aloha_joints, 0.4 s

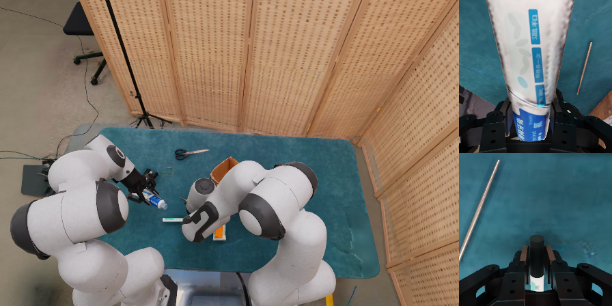R joints 10 17 35 -152 3 174 83, 293 95 43, -2 22 -98, -100 -3 1, 15. L joints 29 -1 -12 -145 -27 111 -67, 339 256 154, -31 -53 -79, 84 -54 3, 35. Camera -127 -47 1245, 54 -1 -84, 2 -100 2
[0.498, -0.021, -0.208, -2.527, -0.472, 1.942, -1.173, 0.41, 0.180, 0.299, 0.602, -2.657, 0.058, 3.044, 1.447, 0.18]

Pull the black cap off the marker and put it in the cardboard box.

[0.446, -0.089, -0.288, -2.638, -0.518, 2.022, -1.179, 0.00, -0.040, -0.206, 0.760, -2.663, 0.368, 2.531, 1.360, 0.00]
